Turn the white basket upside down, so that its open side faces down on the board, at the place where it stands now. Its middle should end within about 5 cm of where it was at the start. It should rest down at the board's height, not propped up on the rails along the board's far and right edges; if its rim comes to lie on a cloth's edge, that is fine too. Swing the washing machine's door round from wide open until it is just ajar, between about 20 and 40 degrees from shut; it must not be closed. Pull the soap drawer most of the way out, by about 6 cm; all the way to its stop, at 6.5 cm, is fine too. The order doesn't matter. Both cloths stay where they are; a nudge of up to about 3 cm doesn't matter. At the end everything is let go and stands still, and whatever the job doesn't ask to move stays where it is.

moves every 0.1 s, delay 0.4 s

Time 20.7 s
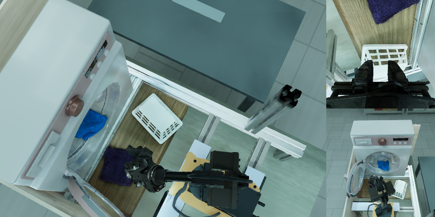C575 R486752283499589546421472554023

R479448488507491519500
R479449490509491519500
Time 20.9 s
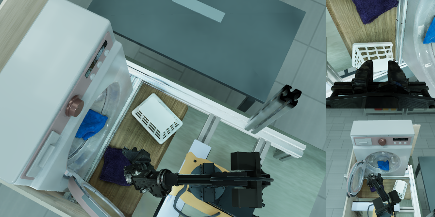C575 R482742281486586549422460549023

R479450490510492519500
R480452490510492519500
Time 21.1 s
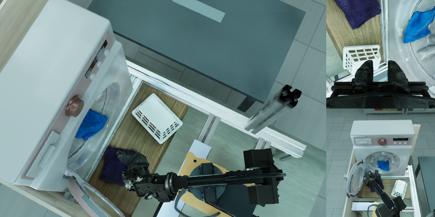C575 R478732278474583549426450545023

R481454490509492519500
R481455491509492519500
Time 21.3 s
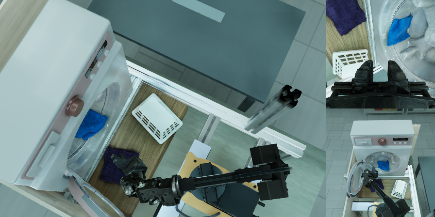C575 R474722275461578549431440539023

R480456491509493520500
R479459491509492520500
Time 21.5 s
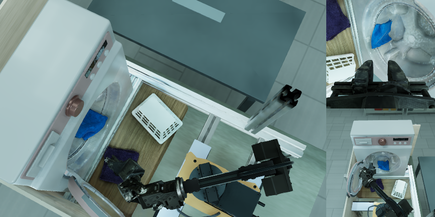C575 R470714273449569551437430533023

R478461492509492519500
R475463495509492519500
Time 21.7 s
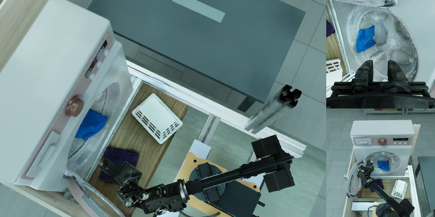C575 R467706271439560551445421527023

R473465497509492520500
R473477502508495514500
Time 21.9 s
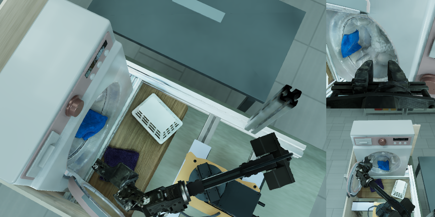C575 R463698269429549551455413521023

R476487507506498507500
R479492508506499505500
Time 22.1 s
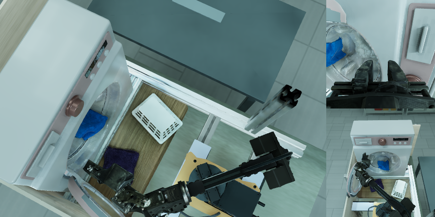C575 R459690268420536548467407516023

R483492507505500504500
R486495506504500502500
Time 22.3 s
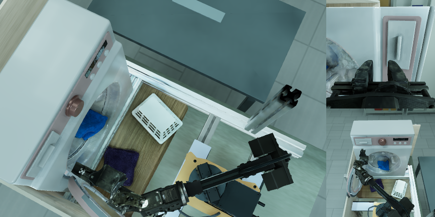C575 R454684267413524544479403511023

R488496505504500501500
R489497505504500501500
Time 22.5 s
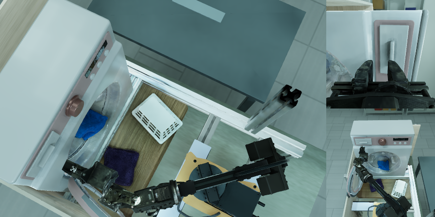C575 R450682268412519543483402510023

R490497504504500501500
R491497505504500500500
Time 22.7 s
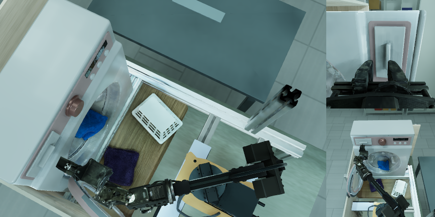C575 R447681269411517543486401509023

R490497504504500500500
R491497503504500500500
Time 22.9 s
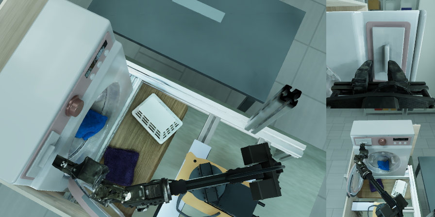C575 R445681270411517543486401509023

R494498502504500500477
R496497501503500501477
